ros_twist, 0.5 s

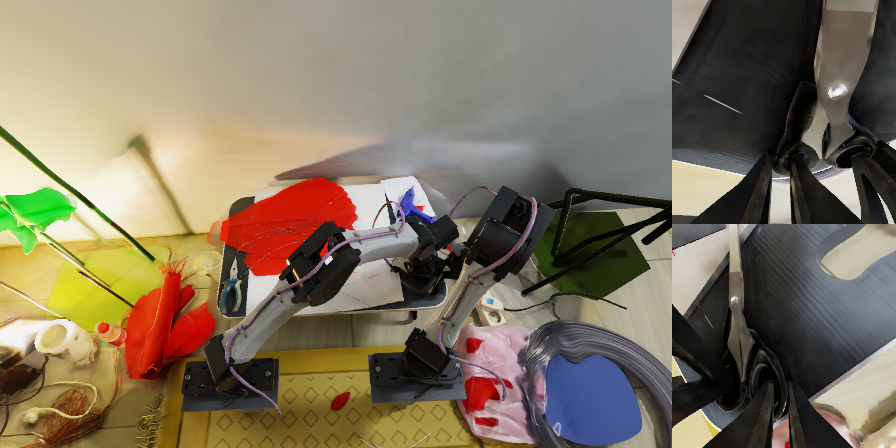R 244 -319 17, 0 56 -83, 72 -58 -39, 9. L 201 -277 15, -17 -31 -93, 72 -69 10, 11. Camera -180 -35 902, 56 -1 -83, -4 -100 -2

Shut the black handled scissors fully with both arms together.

right_twist: {linear: {x: 0.005, y: 0.004, z: 0.000}, angular: {x: 0.01, y: 0.00, z: 0.01}}
right_gripper: {position: 0.000}
left_twist: {linear: {x: -0.004, y: 0.005, z: -0.002}, angular: {x: 0.01, y: 0.01, z: 0.00}}
left_gripper: {position: 0.000}
